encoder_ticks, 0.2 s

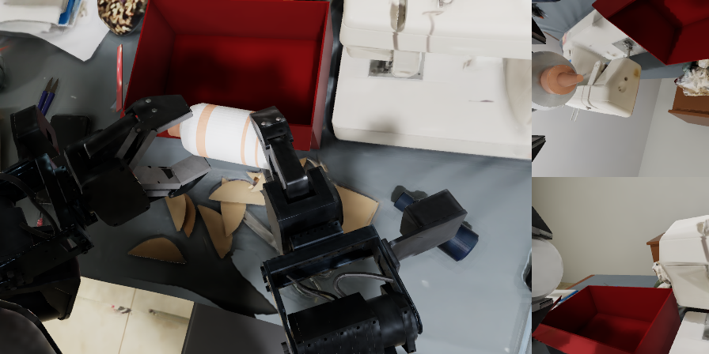R joints 37 -11 12 -159 -109 7 -50, 308 -60 278, 77 56 -31, -37 1 -93, 55. L joints 32 8 -16 -156 113 12 53, 296 10 293, 68 -69 -26, 36 0 93, 82. Camera 182 -169 713, 19 22 -96, 21 -96 -18
2472,1922,2184,243,807,2125,1476,55,2415,2144,1868,268,3339,2187,2656,82

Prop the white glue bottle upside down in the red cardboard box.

2472,1922,2184,242,807,2125,1476,45,2449,2228,1895,193,3380,2122,2656,90
